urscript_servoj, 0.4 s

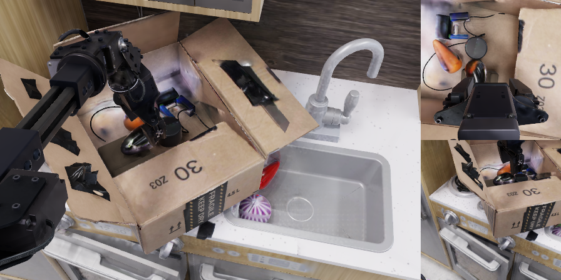R joints 8 19 0 -8 64 46, 383 33 140, 14 -10 -98, -59 -81 0, 52. Camera 27 -161 624, 58 15 -80, 26 -97 0
servoj([0.1310, 0.3266, -0.0031, -0.1312, 1.1137, 0.8096])
rq_move(4)

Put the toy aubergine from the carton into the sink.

servoj([0.1748, 0.3826, -0.0357, -0.1367, 1.1009, 0.8668])
rq_move(0)
